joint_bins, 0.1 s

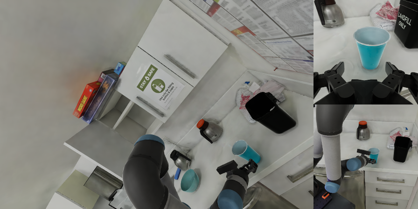R joints -245 -55 151 -207 -32 -65, 457 -168 92, 85 19 -49, 21 -98 -1, 85. Camera 24 -656 687, 66 75 -8, 39 -43 -82

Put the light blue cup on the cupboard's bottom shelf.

126 133 126 128 132 124 255
